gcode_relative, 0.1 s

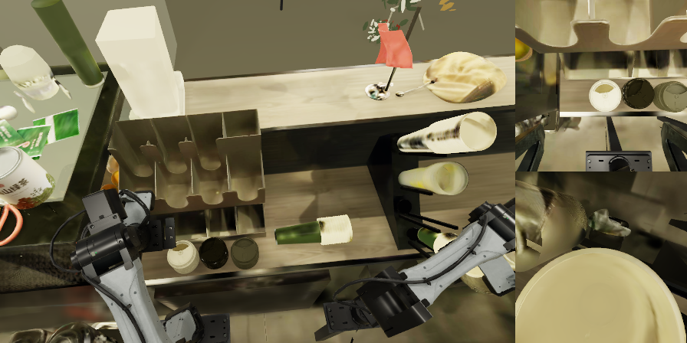R 75 -478 254, 1 -35 -94, -28 90 -34, 79. L 189 298 325, 49 2 -87, 1 -100 -2, 98. Camera -101 48 962, 57 -3 -82, -9 -100 -2

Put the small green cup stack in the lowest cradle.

T1 G91 G1 X4.3 Y-0.9 Z-7.8 A1.1 B-0.1 C-1.2 S57.1
